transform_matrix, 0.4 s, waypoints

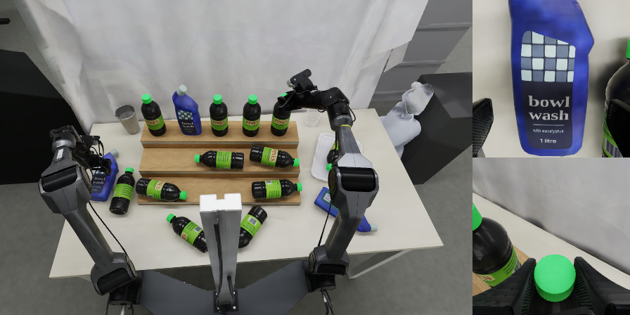R 528 -239 312, 68 47 -56, 56 -83 0, 30. L 404 477 95, 3 1 -100, -16 -99 -1, 93. Camera -159 -22 976, 56 -4 -83, -6 -100 0
right matrix: 0.466 0.565 0.681 0.528 0.315 -0.825 0.469 -0.239 0.827 -0.004 -0.562 0.312; gripper: 0.030
left matrix: 0.986 -0.162 0.029 0.404 -0.162 -0.987 0.010 0.477 0.027 -0.014 -1.000 0.095; gripper: 0.093

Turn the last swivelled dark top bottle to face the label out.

right matrix: 0.398 0.618 0.678 0.528 0.329 -0.786 0.524 -0.237 0.857 0.014 -0.516 0.330; gripper: 0.002
left matrix: 0.988 -0.156 0.008 0.400 -0.156 -0.988 0.003 0.477 0.007 -0.004 -1.000 0.092; gripper: 0.094
